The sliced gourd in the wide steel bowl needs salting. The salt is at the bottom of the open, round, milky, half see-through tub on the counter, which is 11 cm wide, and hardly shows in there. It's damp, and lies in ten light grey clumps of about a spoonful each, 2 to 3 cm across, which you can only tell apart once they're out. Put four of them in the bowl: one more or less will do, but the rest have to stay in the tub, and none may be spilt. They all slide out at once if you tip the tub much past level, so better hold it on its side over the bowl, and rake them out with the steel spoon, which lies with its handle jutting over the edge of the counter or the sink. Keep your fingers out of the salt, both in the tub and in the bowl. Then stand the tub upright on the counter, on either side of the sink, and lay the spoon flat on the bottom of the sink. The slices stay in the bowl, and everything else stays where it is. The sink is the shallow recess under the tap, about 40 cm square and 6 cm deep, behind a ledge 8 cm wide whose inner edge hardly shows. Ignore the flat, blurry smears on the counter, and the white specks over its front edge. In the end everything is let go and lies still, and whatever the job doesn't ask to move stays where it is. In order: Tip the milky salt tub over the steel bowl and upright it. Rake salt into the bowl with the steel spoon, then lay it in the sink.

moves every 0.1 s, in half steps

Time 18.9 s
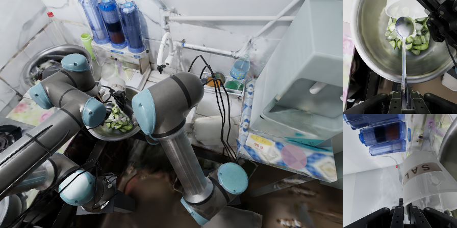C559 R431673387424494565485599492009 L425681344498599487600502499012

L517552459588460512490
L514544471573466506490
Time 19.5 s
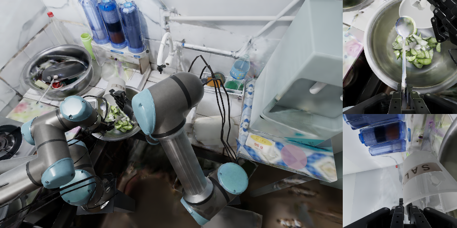C559 R431673387424494565485599492009 L427687339492597522598504517012

hold
hold
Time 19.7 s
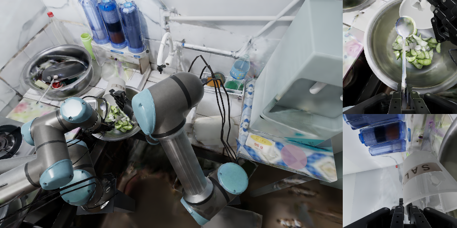C559 R431673387424494565485599492009 L427687339492597523598504518012

hold
hold
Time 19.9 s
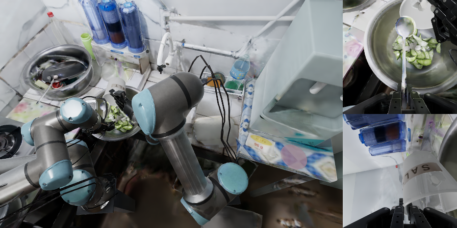C559 R431673387424494565485599492009 L427688339492597523598504518012

hold
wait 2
R513494502496500495490
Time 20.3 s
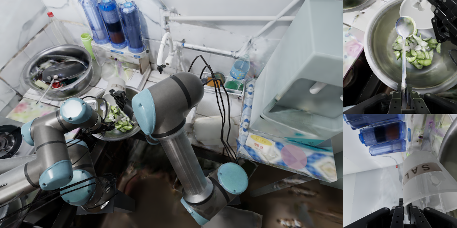C559 R431673387424494565485599492009 L427688339492597523598504518012

R526488502493500490490
R562476504480496477490 L508498504
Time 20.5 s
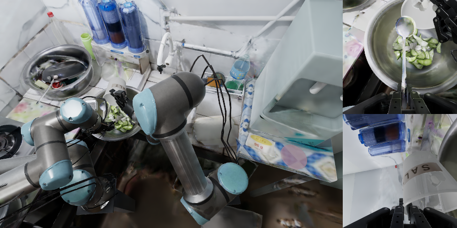C559 R432673387424496565487599490009 L427688339492597523598504518012

R593464502468494466490 L513496507
R634458493452488454490 L530492516499504498490
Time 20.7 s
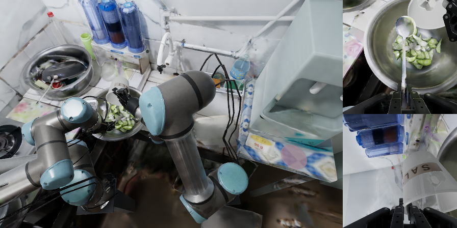C559 R437671387423505564494599484009 L428688339492597523598504518012

R655458485441484447490 L548490525
R638468480448486455490 L543490522
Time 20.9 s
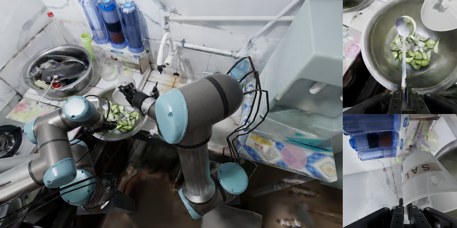C559 R445668388423521561505596474009 L430687341493597523599504517012

R641480468445484459490 L567492533501504497490
R616488463454486468490 L555496527
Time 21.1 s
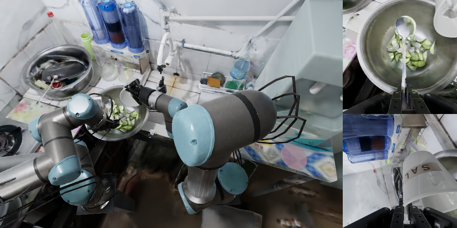C559 R453666386424534555515592464009 L433687342493597523599503516012

R618494463452484469490 L579496538
R605496461458486473490 L563498528
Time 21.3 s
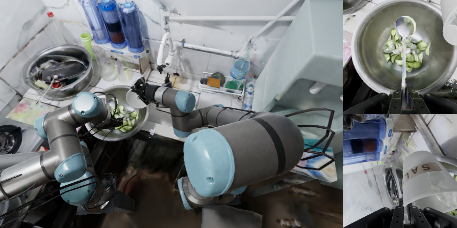C559 R460666385425544549522587456009 L437686344494597523599503516012

R613502460454482473490 L593504542499504498490
R603502459459484477490 L573506533
